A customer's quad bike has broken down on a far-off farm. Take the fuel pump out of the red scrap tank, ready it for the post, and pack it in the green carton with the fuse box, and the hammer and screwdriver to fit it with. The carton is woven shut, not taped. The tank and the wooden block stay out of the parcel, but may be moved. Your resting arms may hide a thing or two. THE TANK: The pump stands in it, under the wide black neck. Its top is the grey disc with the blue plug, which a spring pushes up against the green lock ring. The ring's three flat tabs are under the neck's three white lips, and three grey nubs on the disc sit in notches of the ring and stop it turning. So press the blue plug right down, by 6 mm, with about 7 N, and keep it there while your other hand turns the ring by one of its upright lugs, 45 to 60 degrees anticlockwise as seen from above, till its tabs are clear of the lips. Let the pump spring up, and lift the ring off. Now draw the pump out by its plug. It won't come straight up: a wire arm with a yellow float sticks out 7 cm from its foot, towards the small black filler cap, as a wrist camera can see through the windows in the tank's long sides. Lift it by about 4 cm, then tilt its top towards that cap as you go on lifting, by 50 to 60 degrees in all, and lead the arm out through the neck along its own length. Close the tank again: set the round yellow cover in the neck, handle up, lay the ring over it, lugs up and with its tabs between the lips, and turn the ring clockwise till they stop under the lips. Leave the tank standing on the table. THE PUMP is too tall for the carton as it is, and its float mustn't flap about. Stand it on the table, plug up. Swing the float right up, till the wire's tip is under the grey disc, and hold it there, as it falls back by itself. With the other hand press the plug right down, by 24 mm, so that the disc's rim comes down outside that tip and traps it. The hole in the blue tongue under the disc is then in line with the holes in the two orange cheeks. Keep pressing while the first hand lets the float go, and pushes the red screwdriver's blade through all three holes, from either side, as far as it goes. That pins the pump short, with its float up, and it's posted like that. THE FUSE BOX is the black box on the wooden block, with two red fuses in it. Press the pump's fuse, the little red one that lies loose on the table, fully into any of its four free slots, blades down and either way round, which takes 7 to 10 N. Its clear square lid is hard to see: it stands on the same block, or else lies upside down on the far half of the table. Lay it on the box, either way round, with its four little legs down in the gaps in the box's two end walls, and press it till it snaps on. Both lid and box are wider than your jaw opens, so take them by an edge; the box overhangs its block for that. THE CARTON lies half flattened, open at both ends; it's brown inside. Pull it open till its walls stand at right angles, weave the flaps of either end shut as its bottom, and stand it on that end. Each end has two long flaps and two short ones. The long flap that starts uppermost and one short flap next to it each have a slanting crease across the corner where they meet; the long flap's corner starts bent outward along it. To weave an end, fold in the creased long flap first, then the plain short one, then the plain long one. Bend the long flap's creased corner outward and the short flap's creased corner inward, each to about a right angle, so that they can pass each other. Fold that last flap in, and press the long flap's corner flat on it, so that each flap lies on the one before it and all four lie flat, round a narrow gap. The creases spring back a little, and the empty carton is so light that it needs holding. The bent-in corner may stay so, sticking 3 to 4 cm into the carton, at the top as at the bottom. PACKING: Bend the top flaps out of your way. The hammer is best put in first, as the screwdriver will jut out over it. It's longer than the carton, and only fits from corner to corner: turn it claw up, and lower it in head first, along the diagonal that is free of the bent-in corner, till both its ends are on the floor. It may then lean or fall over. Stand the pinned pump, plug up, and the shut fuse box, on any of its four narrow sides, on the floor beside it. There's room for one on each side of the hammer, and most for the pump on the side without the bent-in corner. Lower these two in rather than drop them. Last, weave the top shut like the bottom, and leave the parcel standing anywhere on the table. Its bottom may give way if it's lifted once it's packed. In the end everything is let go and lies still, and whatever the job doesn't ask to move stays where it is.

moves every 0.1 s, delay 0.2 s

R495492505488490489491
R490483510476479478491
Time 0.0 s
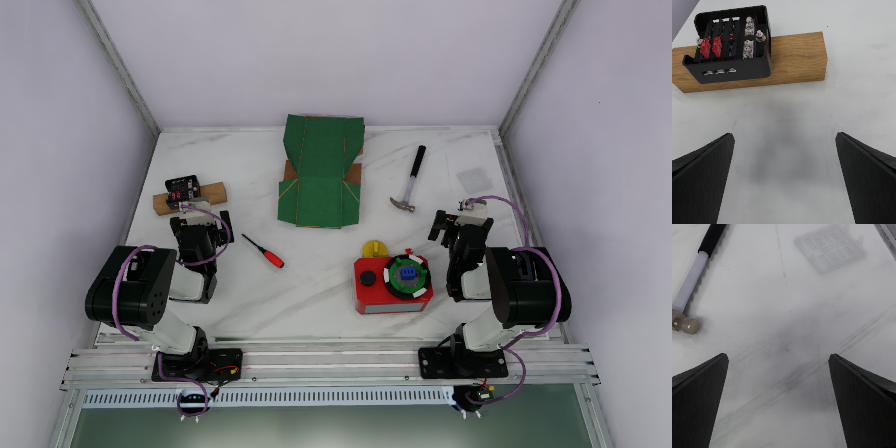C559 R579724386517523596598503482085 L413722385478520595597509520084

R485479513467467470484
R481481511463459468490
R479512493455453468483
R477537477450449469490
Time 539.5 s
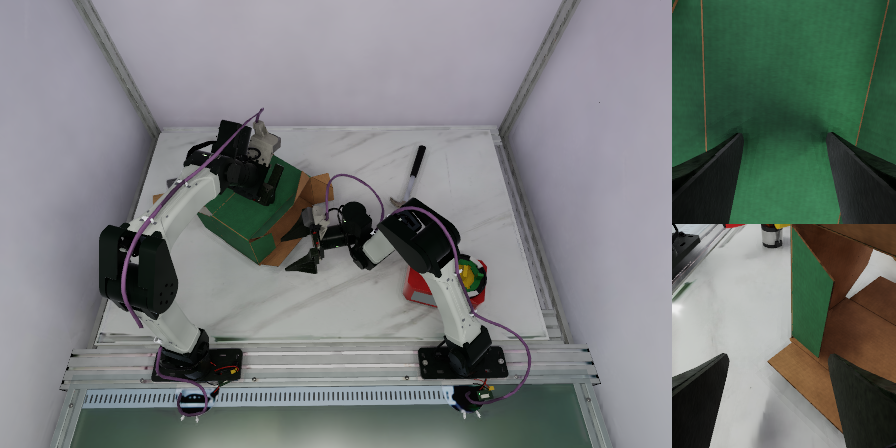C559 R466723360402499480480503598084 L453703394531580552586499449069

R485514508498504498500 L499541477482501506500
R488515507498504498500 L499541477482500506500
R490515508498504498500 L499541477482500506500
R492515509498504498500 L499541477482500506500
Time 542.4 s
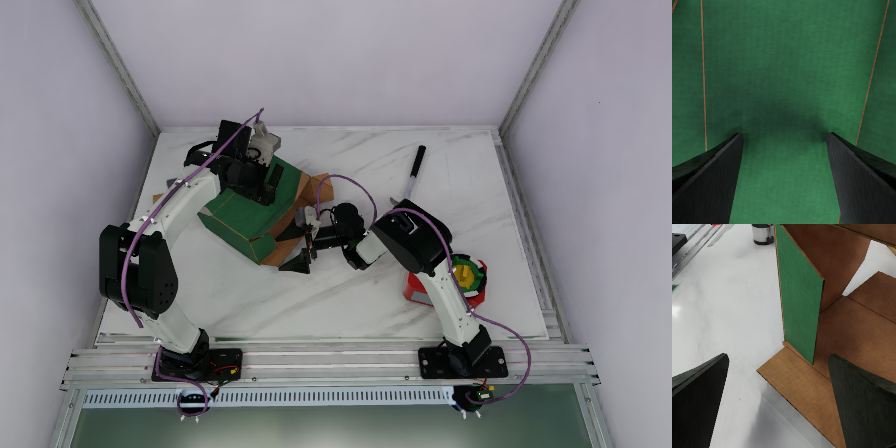C559 R462725361402501483483505598084 L453703394531580552586499449069

L499541477483501506500
R494501500 L499541477482501506500
R488501499 L499541477482500506500
R485501498 L498541477482500506500
R485501497 L498541477482500507500
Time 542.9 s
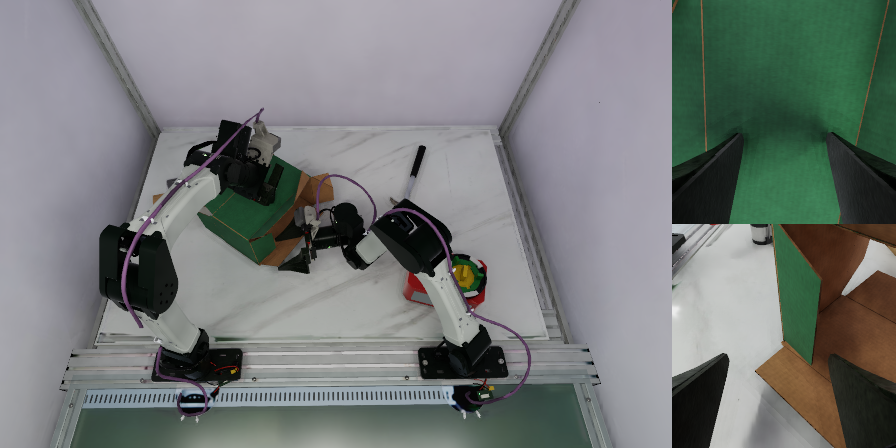C559 R461725361401501483483505598084 L453703394531580552586499449069

R491501499500503500484 L499541477482501507500
R495501500500505500484 L499541477482501506500
R499502501500506499475 L499541477482501506500
R501502500501505499486 L499541477482500506500
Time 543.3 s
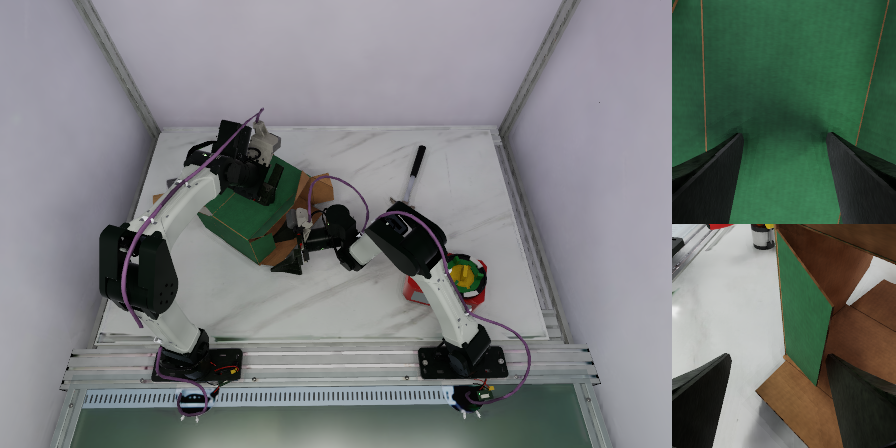C559 R457725360401500483483504598074 L453703394531580552586499449069

R503502499501505499478 L499541477482500506500
R504502498500505499486 L498541477482500507500
R505501496500506498478 L499541477482501506500
R504499495500506498486 L499541477482501506500
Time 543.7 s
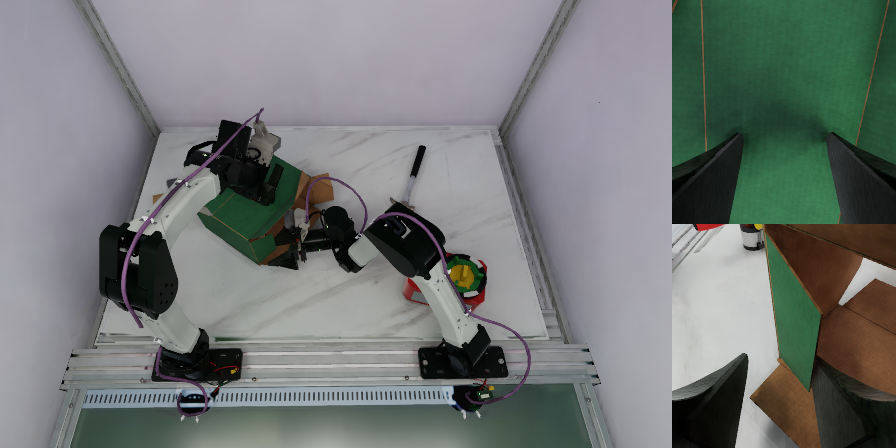C559 R456726361401501488488504599048 L453703394531580552586499449069

R504497494501509497486 L499541477482501506500
R504492493502512497494 L499541477482500506500
R504488494502515497491 L499541477483500507500
R504484495503516497494 L498541477482500507500
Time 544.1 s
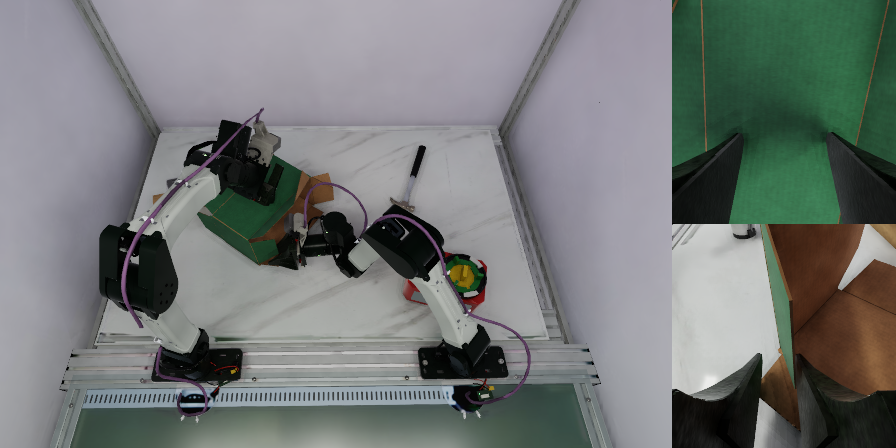C559 R456730360400505494495506600027 L453703394531580552586499449069

R503483498503518497491 L499541477482501506500
R504485499503519497494 L499541477482501506500
R504487498503523497500 L499541477482501506500
R504488497502526497500 L499541477482500506500
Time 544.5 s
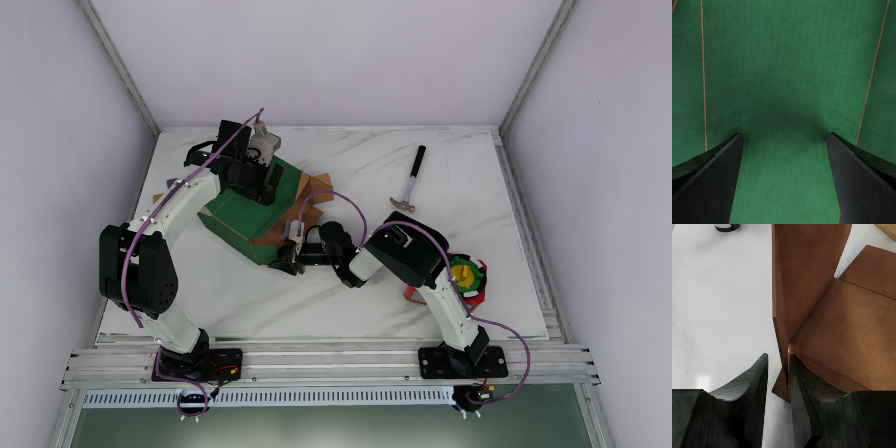C559 R456729357401511508509506599017 L453703394531580552586499449069

R504488496501529497500 L498541477482500507500
R504488497501531498500 L498541477482500507500
R505488499500533499500 L499541477482501506500
R506488500499534500500 L499541477482501506500
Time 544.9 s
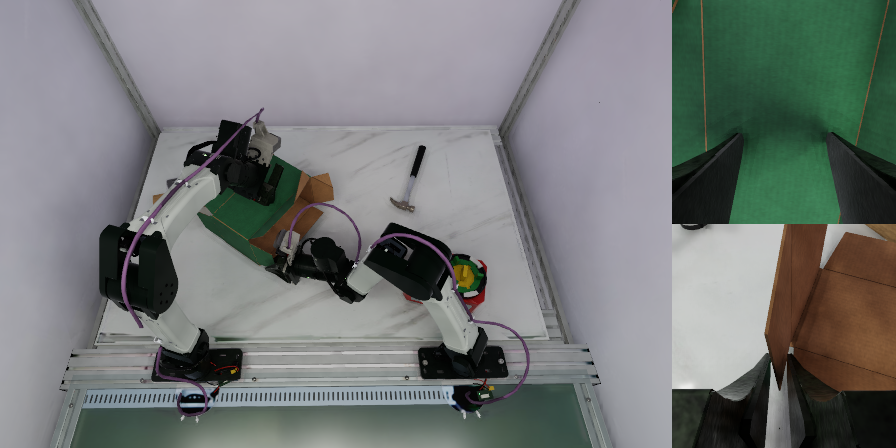C559 R455730354406516530530502595015 L453703394531580552586499449069

R506488501498535501500 L499541477482501506500
R505487502498535501500 L498541477482500506500
R502483504499536503500 L498541477482500507500
R500480506500536505500 L498541477483500507500
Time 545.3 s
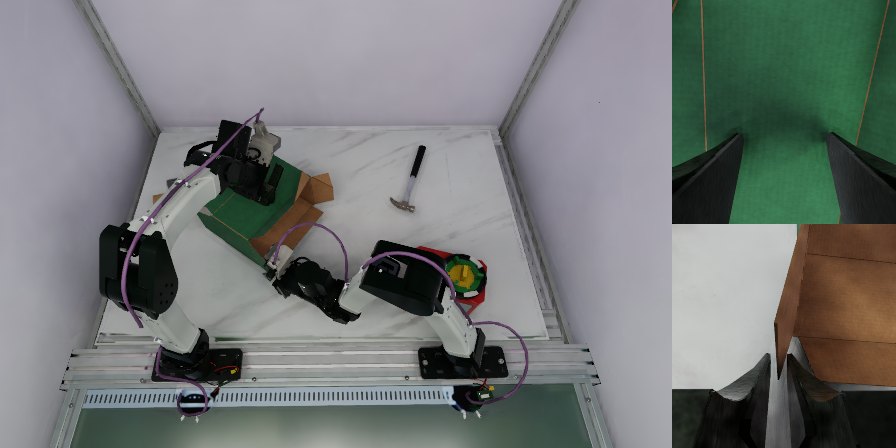C559 R454731351419521554555498583015 L453703394531580552586499449069

R502482508500528505500 L499541477482501506500
R506489509500519504500 L499541477482501506500
R515498506499506503500 L499541477482501506500
R520501501499496502500 L498541477482500507500
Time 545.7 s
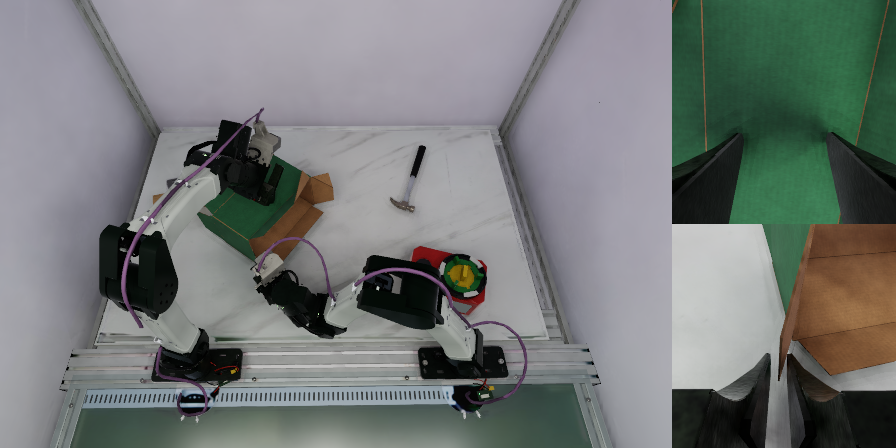C559 R452727349436519574575497566015 L453703394531580552586499449069

R526500492498491502506 L498541477482500507500
R529493487498489502506 L498541477482500506500
R527477481498490505500 L499541477482501506500
R524465477499491508500 L499541477482501506500
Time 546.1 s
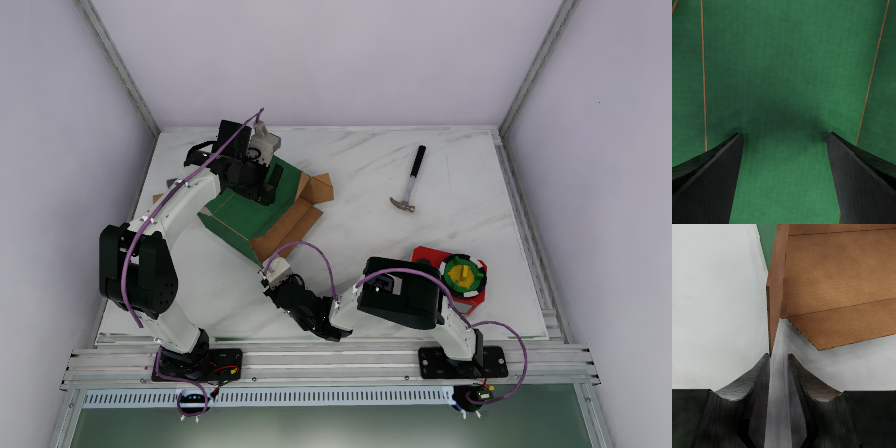C559 R458733348437524573575495566018 L453703394531580552586499449069

R516468483500494508500 L499541477482501506500
R509477490500496507500 L498541477482500507500
R501486494500497505500 L498541477482500507500
R502491495500497504500 L498541477482500506500
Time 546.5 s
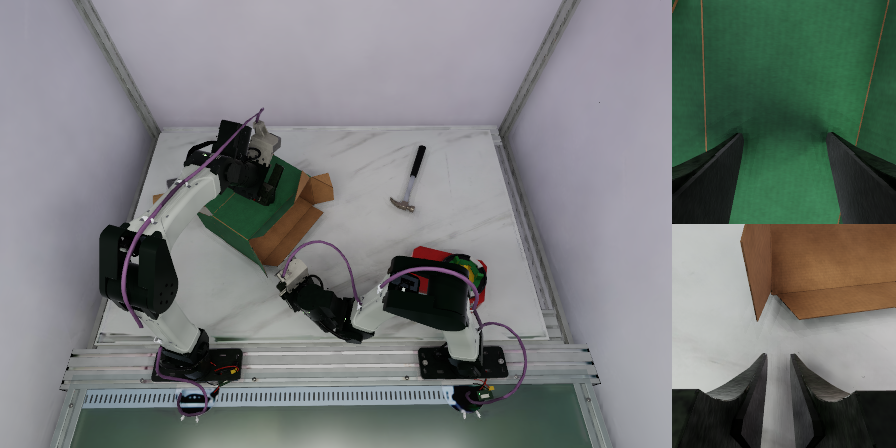C559 R466727344432525570571497570020 L453703394531580552586499449069

R502491496500498504500 L499541477482501506500
R502492496500498504500 L499541477482501506500
R502492496500498504500 L499541477482501506500
R502491496500498504500 L498541477482500507500
R503491496500498504500 L498541477482500507500
R503492496500498504500 L498541477482500506500
R503492496500498504500 L499541477482501506500
R502492496500498504500 L499541477482501506500
R502491496500498504500 L499541477482501506500
R502491496500498504500 L498541477482500507500
R502491496500498504500 L498541477482500507500
R502491496500498504500 L498541477482500506500
R502491496500498504500 L499541477482501506500
R502491497500498504500 L499541477482501506500
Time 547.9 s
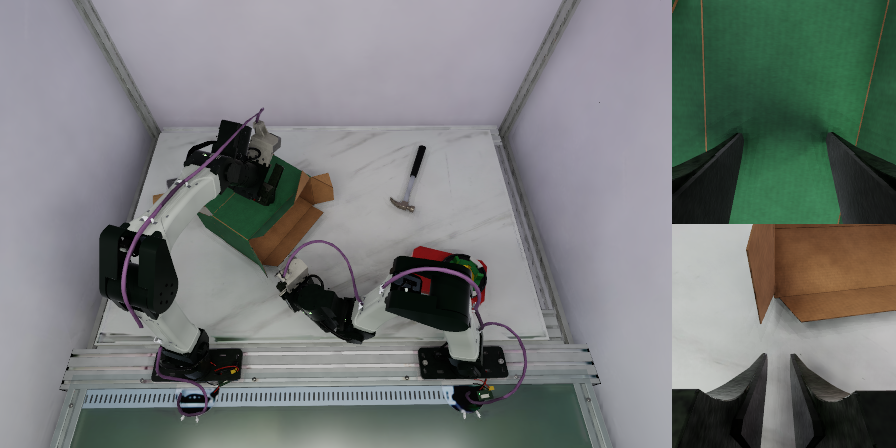C559 R466727344432524569571497571020 L453703394531580552586499449069

R500489498500499504500 L499541477482501506500
R498490499500499504500 L498541477482500507500
R499494500 L498541477482500507500
R499496500 L498541477482500506500
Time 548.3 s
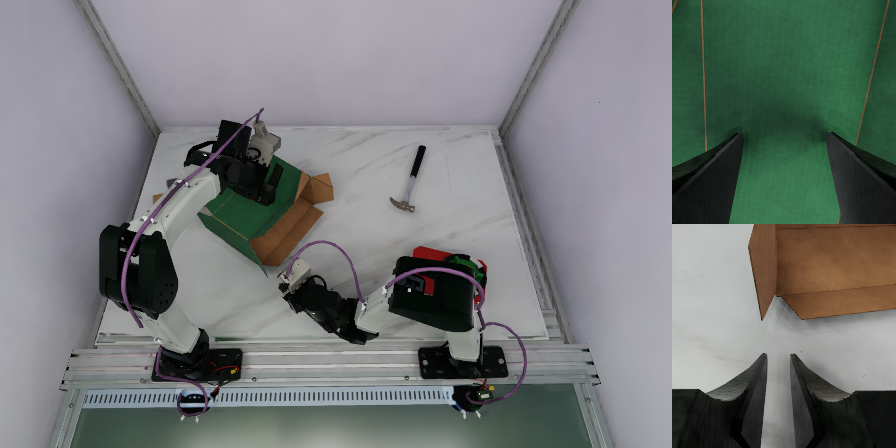C559 R467726343431524568570498572020 L453703394531580552586499449069

R500497500 L499541477482501506500
R500497500 L499541477482501506500
R500497500 L498541477482501506500
R505481504498497499491 L498541477482500507500
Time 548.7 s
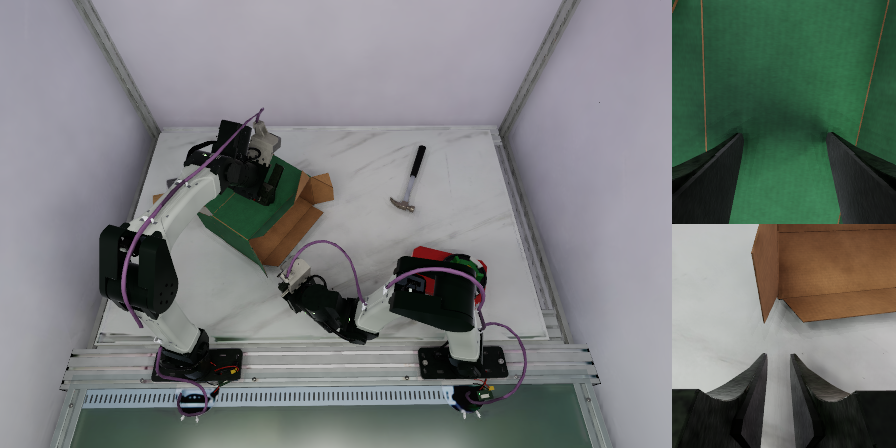C559 R466725343430523567569499572020 L453703394531580552586499449069

R510465507495493496491 L498541477482500507500
R514451511494491493488 L498541477482500506500
R517447515493490491494 L499541477482501506500
R513457517493491489491 L499541477482501506500
R508467517493490487500 L499541477482501506500
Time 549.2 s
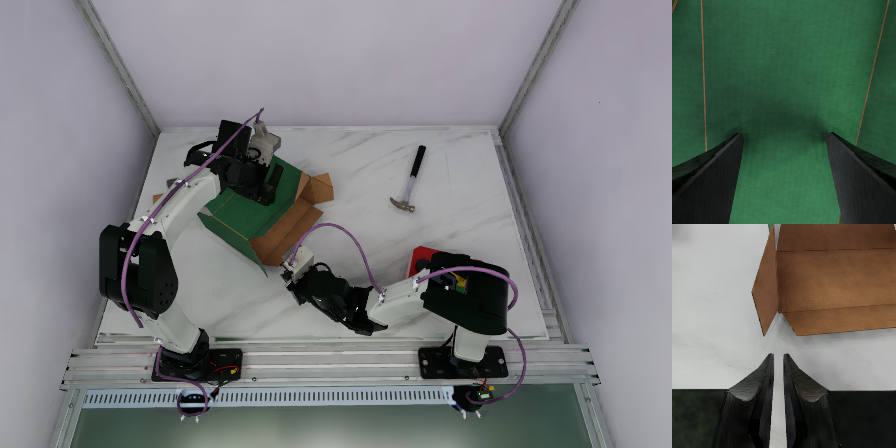C559 R468715343426524563566501576009 L453703394531580552586499449069

R505473519494492487500 L498541477482500507500
R503472522495494489500 L498541477482500507500
R500469523497496491500 L498541477482500507500
R498467523498497494500 L499541477482501506500
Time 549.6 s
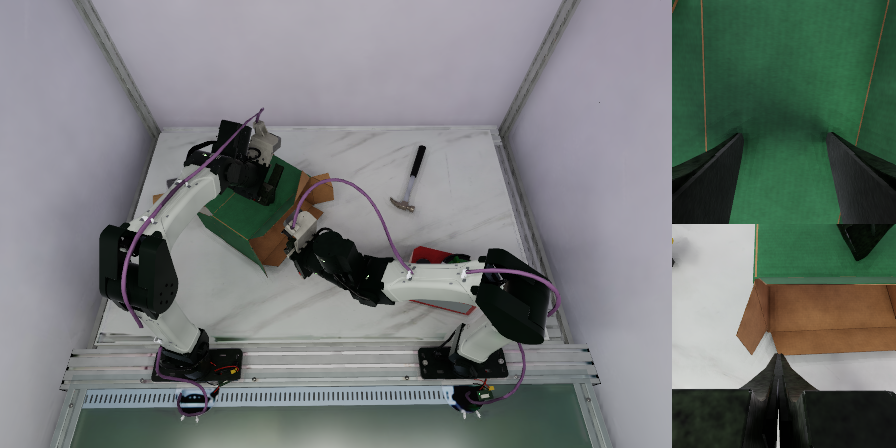C559 R470697351424530558561503579000 L453703394531580552586499449069

R491476523499497495500 L499541477482501506500
R484488524499498495500 L499541477482501506500
R477503524498498495500 L498541477482500506500
R473515523498499494500 L498541477482500507500
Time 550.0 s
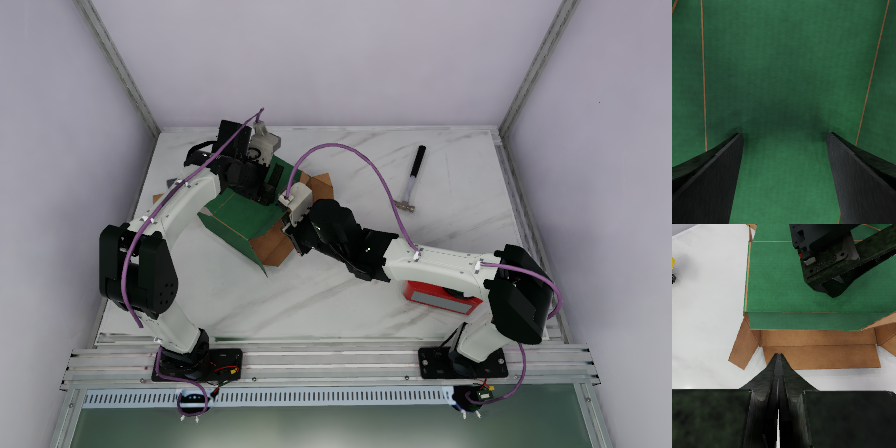C559 R469685358423531556559502580000 L453703394531580552586499449069

R473517523498499494500 L498541477482500507500
R473511524499500496500 L499541477482501506500
R480503520 L499541477482501506500
R489501515 L499541477482501506500
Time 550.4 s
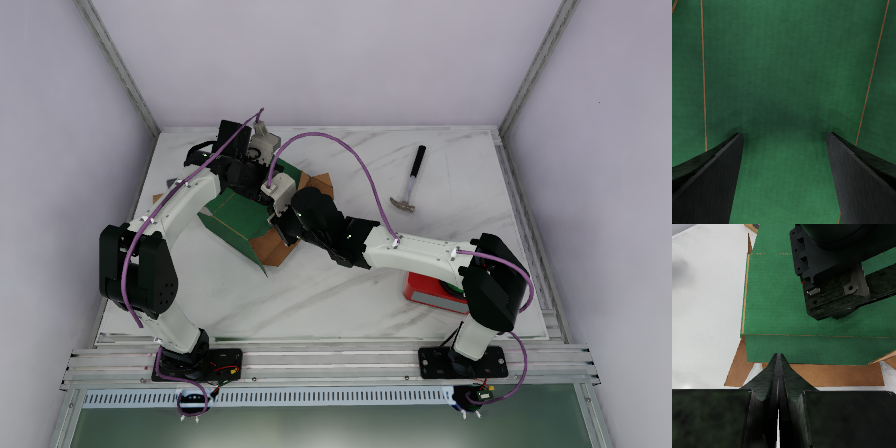C559 R461687363424535554559502581000 L453703394531580552586499449069

R498509509 L498541477482500507500
R500516507 L498541477482500507500
R503522506 L498541477482500506500
R505528504 L499541477482501506500
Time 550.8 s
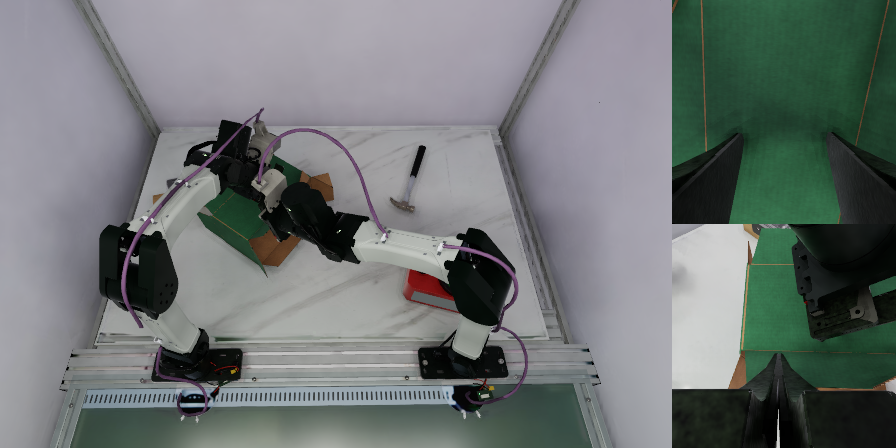C559 R458688366424535554558502581000 L453703394531580552586499449069

R509532502 L499541477482501506500
R509528501 L499541477482501506500
R509523501 L498541477483500507500
R508520501 L498541477482500507500
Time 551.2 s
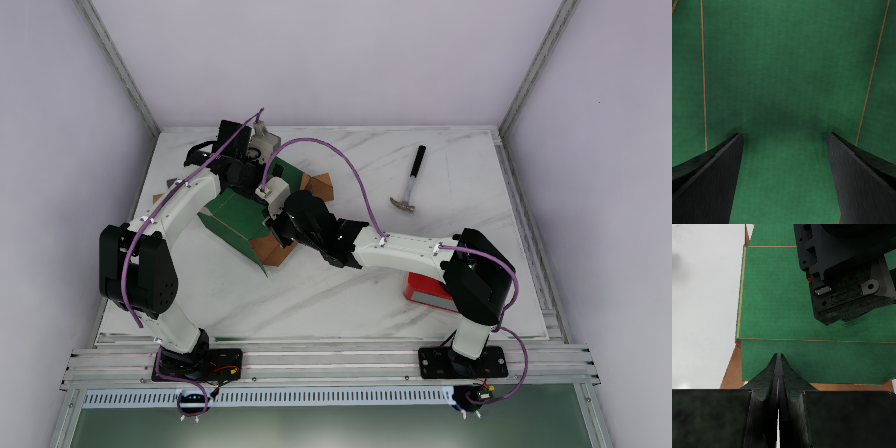C559 R459694365424536554558502581000 L453703394531580552586499449069

R507516502 L498541477482500506500
R506514502 L499541477482501506500
R505510502 L499541477482501506500
R505508503 L499541477482501506500
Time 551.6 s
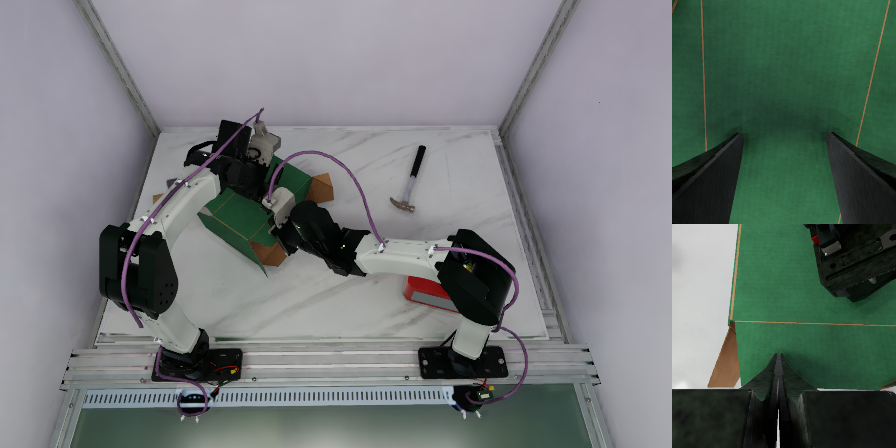C559 R461700363424536554558502581000 L453703394531580552586499449069

R514498500 L498541477482500507500
R523490498 L498541477483500507500
R532485502 L498541477482500506500
R536481508 L499541477482501506500
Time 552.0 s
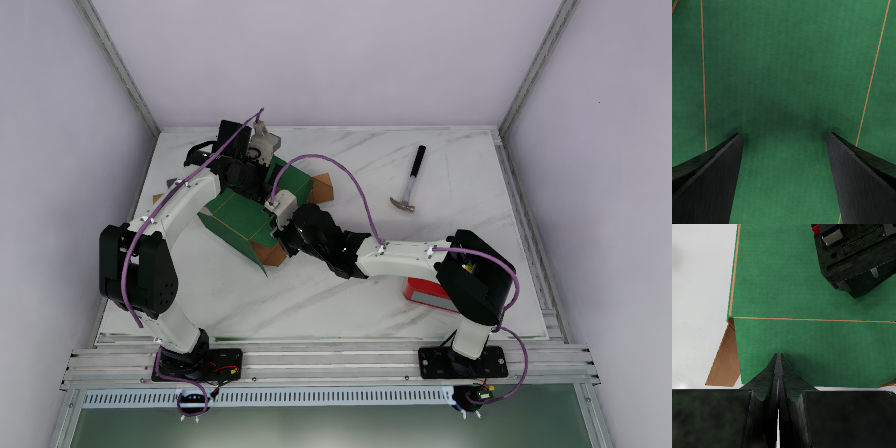C559 R462701363424535554558502581000 L453703394531580552586499449069

R536487522502500500500 L499541477482501506500
R535500530 L499541477482501506500
R526510525500498498500 L498541477482500507500
R524511526 L498541477482500507500
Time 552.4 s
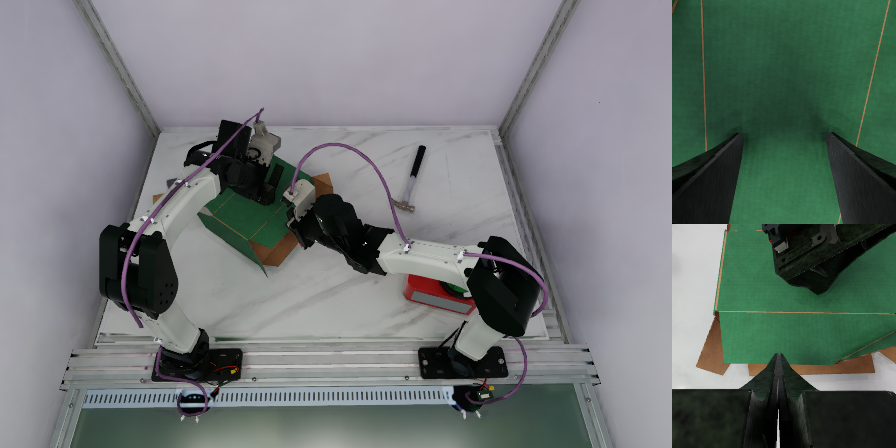C559 R472693366424531556560502580000 L453703394531580552586499449069

R522508526501496500500 L498541477482500506500
R518504523502496501500 L499541477482501506500
R520503527502497501500 L499541477482501506500
R518504525502497501500 L498541477482501506500
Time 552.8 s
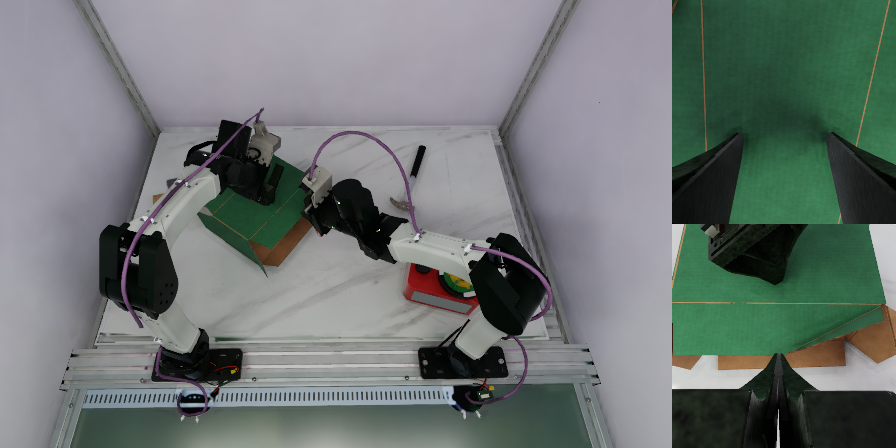C559 R480695375424532557560502580000 L453703394531580552586499449069

R516505524502497501500 L498541477482500507500
R511506519 L498541477482500507500
R508508516501497500500 L498541477482500507500
R506510514500497500500 L499541477482501506500
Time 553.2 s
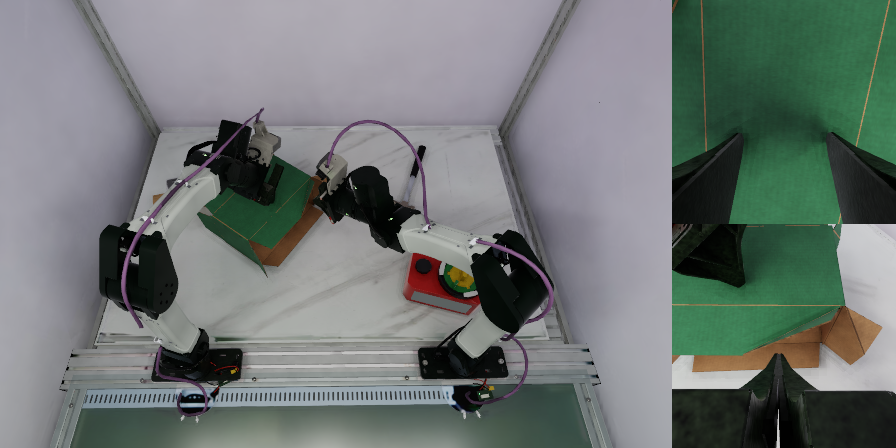C559 R487693383424529557561502580000 L453703394531580552586499449069

R507510515 L499541477482501506500
R508509517 L499541477482501506500
R506508515 L498541477482500506500
R504506513501498500500 L498541477482500507500
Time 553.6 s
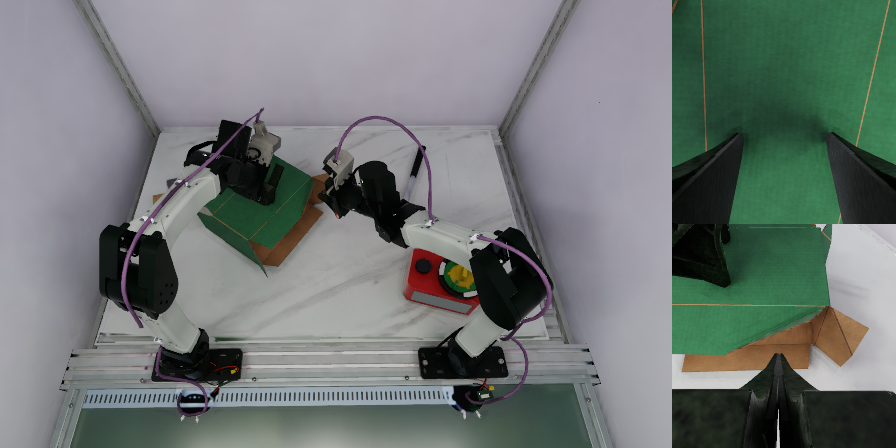C559 R489694386423528557560503580000 L453703394531580552586499449069

R504504514 L498541477482500507500
R504502514 L499541477482501506500
R504503514 L499541477482501506500
R501503512 L499541477482501506500
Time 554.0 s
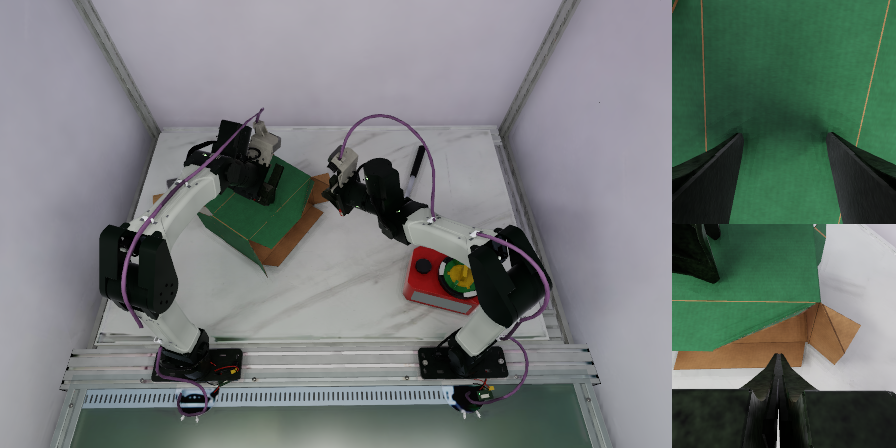C559 R492695388422528556559503581000 L453703394531580552586499449069

R499503510 L498541477482500507500
R498501509 L498541477482500507500
R498500509 L498541477482500506500
R499500509 L499541477482501506500
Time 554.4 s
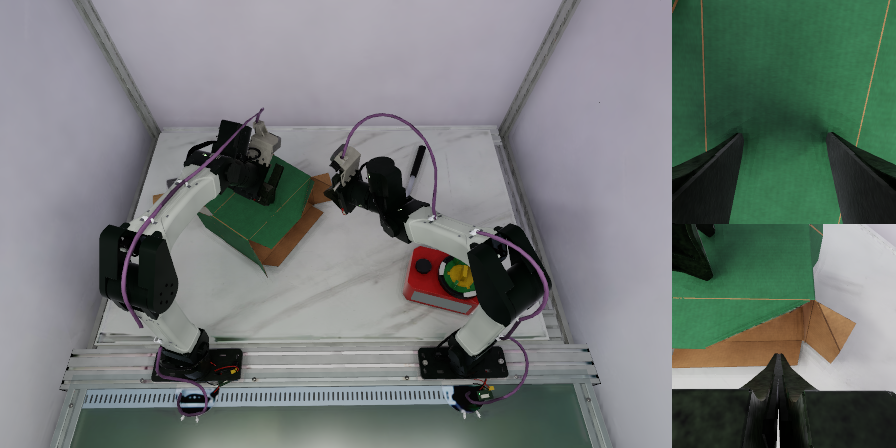C559 R493696389422528556559503581000 L453703394531580552586499449069

R499500509 L499541477482501506500
R499500510 L498541477482501506500
R499500510 L498541477482500507500
R499500510 L498541477482500507500
R499500510 L498541477482500506500
R499500510 L499541477482501506500
R499500509 L498541477482501506500
R498497506 L499541477482501506500
R498495503 L498541477482500507500
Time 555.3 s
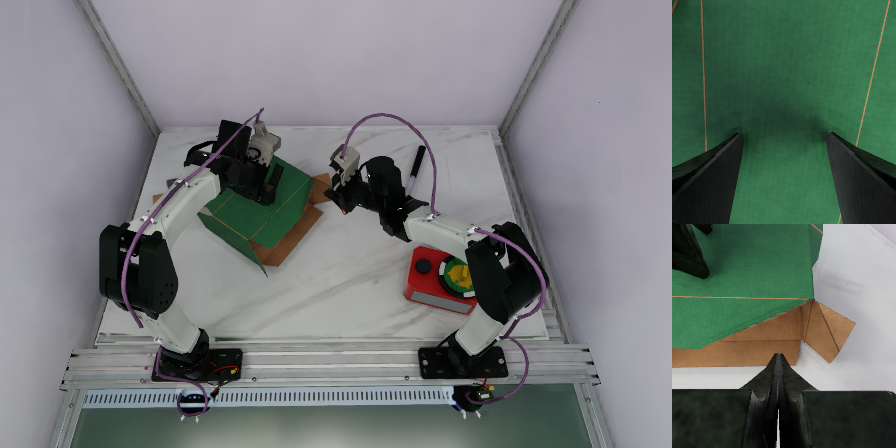C559 R493697390422529555559503581000 L453703394531580552586499449069

R498495501 L498541477482500507500
R499495501 L498541477482500507500
R499496501 L499541477482501506500
R499496501 L498541477482501506500
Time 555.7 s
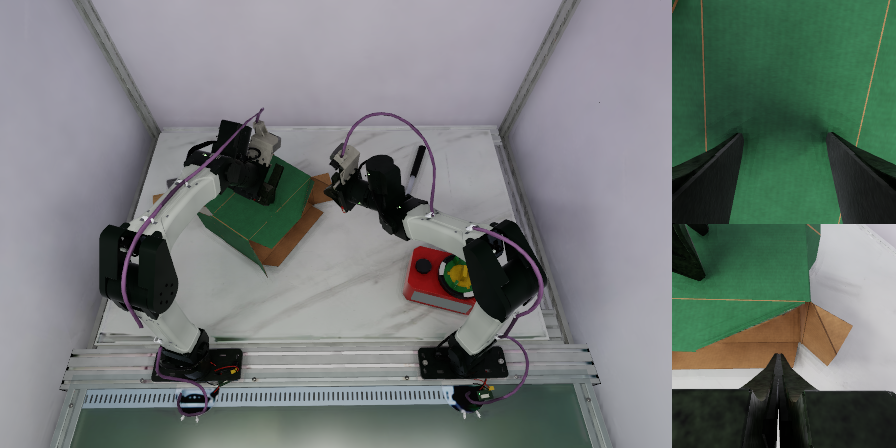C559 R492697391422529555558503581000 L453703394531580552586499449069

R499496501 L499541477482501506500
R499496501 L498541477482500506500
R499496501 L498541477482500507500
R499496501 L498541477482500507500
R499498501 L498541477482501506500
L499541477482501506500
L499541477482501506500
L498541477482500507500
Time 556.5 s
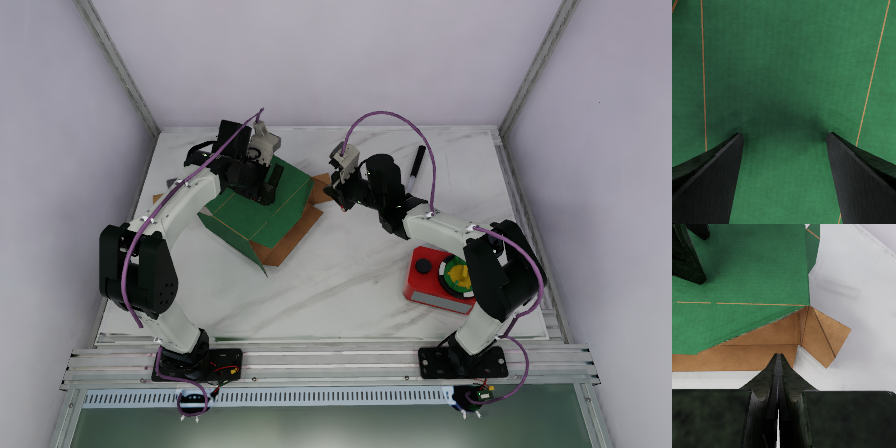C559 R492696391422528555558502581000 L453703394531580552586499449069

R494503505 L498541477482500507500
R488505509 L498541477482500506500
R484506511 L499541477482501506500
R483506508 L499541477482501506500
R484502505 L498541477482501506500
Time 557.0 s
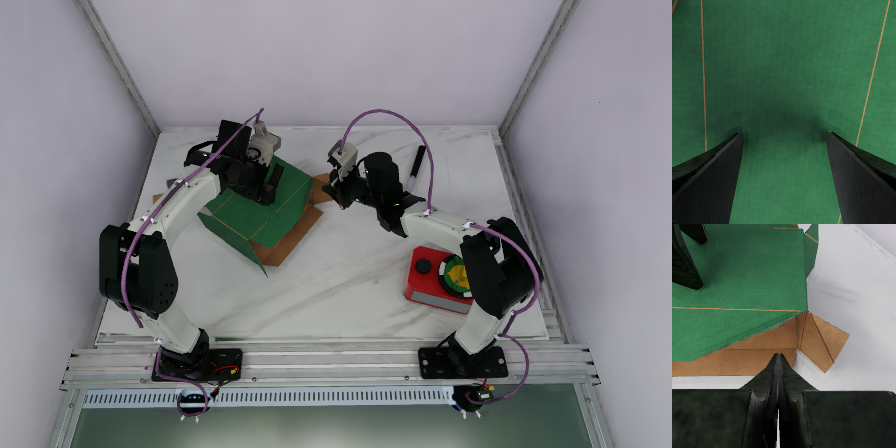C559 R491696394422527556558502581000 L453703394531580552586499449069

R483498503 L498541477482500507500
R483497503 L498541477482500507500
R484500503500503500500 L498541477482500506500
R484502502499503499500 L499541477482501506500
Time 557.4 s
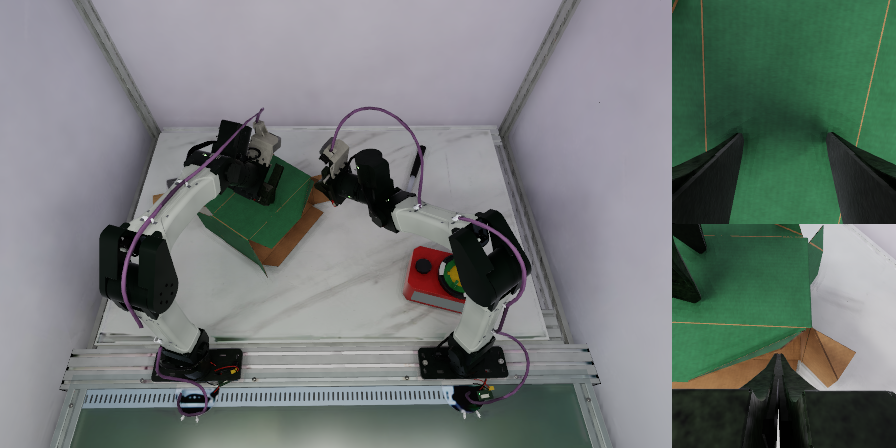C559 R486697396421527554557502582000 L453703394531580552586499449069

R484503501499503499500 L499541477482501506500
R488503500498503500500 L498541477482501507500
R493503500498503500500 L498541477482500507500
R497503499498503500500 L498541477482500506500
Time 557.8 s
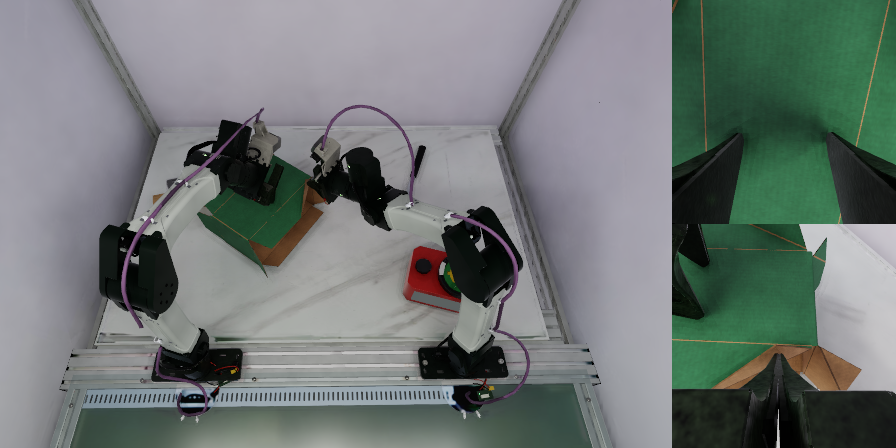C559 R481696397421526555557500582000 L453703394531580552586499449069

R498503499498503500500 L499541477482500506500
R509502493498503500500 L499541477482501506500
R521501488497502500500 L499541477482501506500
R522501476497502499500 L498541477482501506500
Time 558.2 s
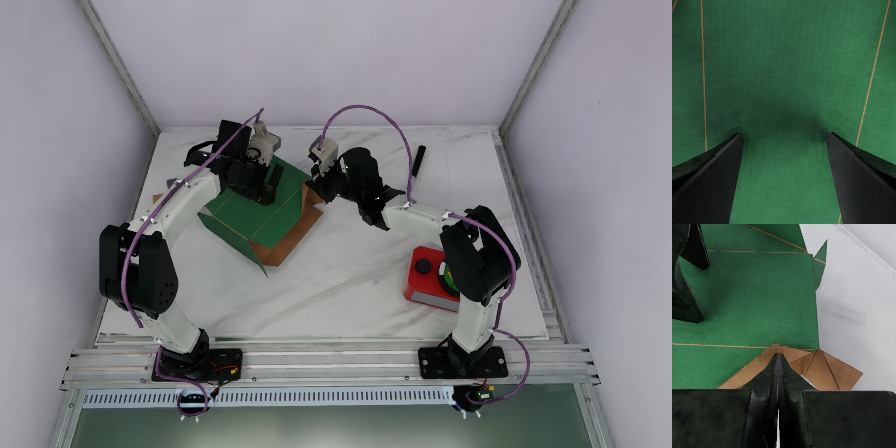C559 R481696397421526556558500582000 L453703394531580552586499449069

R520499463496502497500 L498541477482500507500
R509494454496501496500 L498541477482500507500
R502496450495502495500 L498541477482500506500
R499505459494502494500 L498541477482501506500
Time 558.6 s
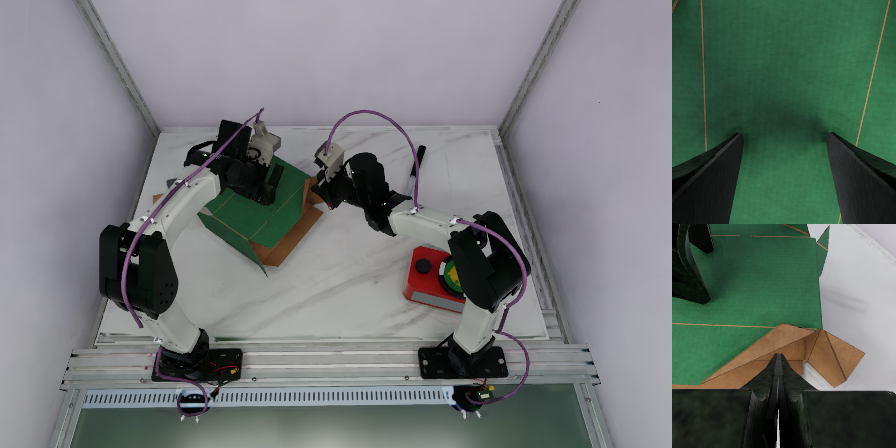C559 R485696392422528556558500581000 L453703394531580552586499449069

R496515463492503493500 L499541477482501506500
R495519469491505493500 L499541477482501506500
R489519471492506494500 L498541477482500507500
R485514474494505496500 L498541477482500507500
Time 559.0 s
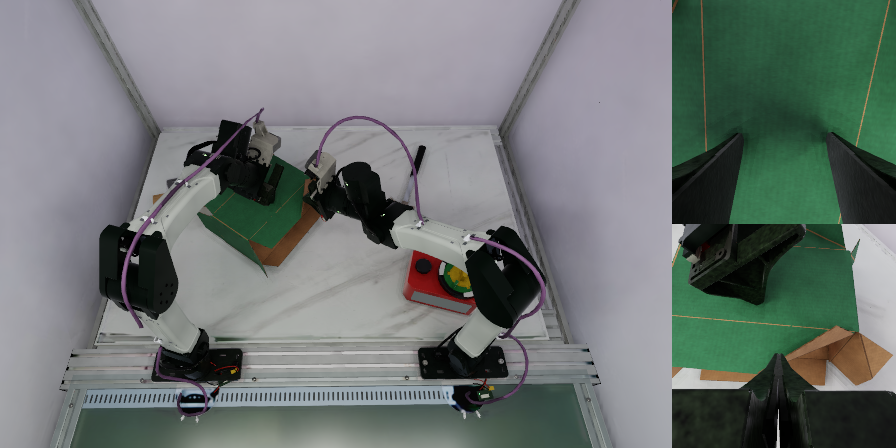C559 R480691381420529553555499584000 L453703394531580552586499449069

R486510480495505497500 L498541477482500507500
R495509491496506498500 L498541477482501506500
R496509496496507498500 L498541477482501506500
R495508497496506498500 L499541477482501506500
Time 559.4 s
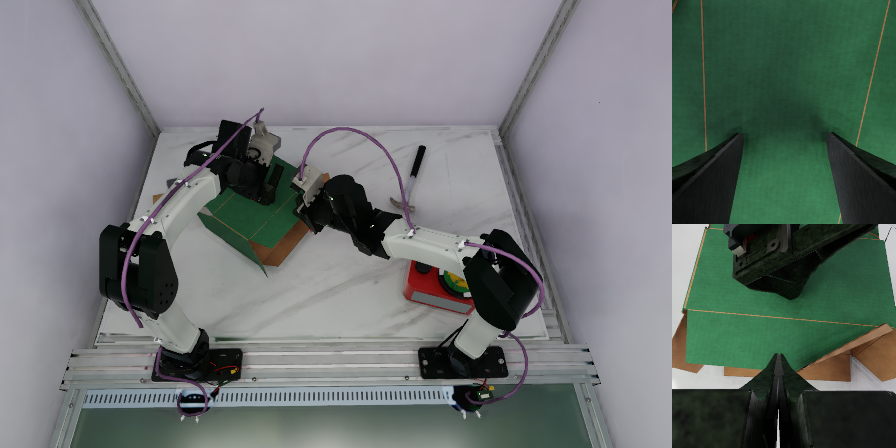C559 R474693373421532551554500584000 L453703394531580552586499449069

R492507495496505498500 L498541477482500506500
R492506494497504498500 L498541477482500507500
R494507494497504498500 L498541477482500507500
R495508495497504498500 L498541477482501506500
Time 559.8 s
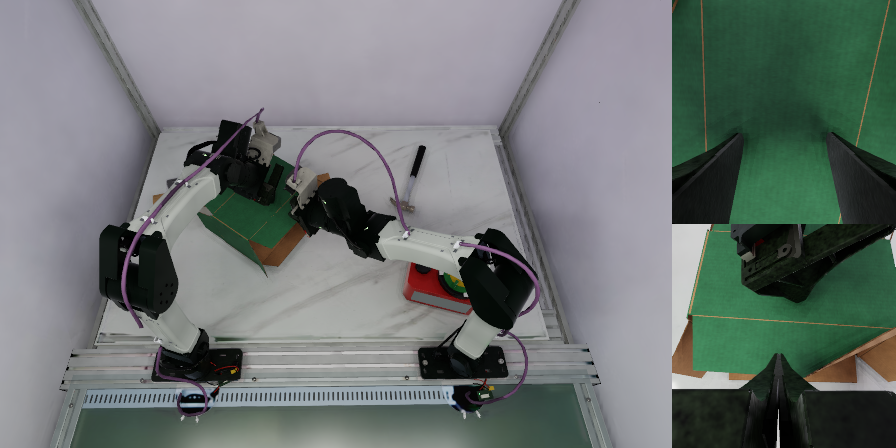C559 R471694372422533553556500583000 L453703394531580552586499449069

R495508495496504498500 L498541477482501506500
R496507496497504498500 L499541477482501506500
R498506497497504498500 L498541477482500507500
R501507498497504498500 L498541477482500507500
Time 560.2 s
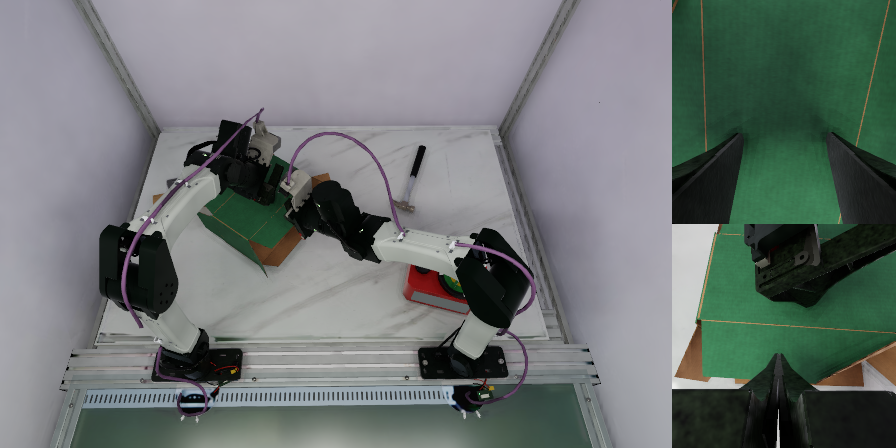C559 R469694371422533553556500583000 L453703394531580552586499449069

R502507498497504498500 L498541477482500506500
R503507498497504498500 L499541477482501506500
R503508498496504498500 L499541477482501506500
R502507498496504498500 L499541477482501506500
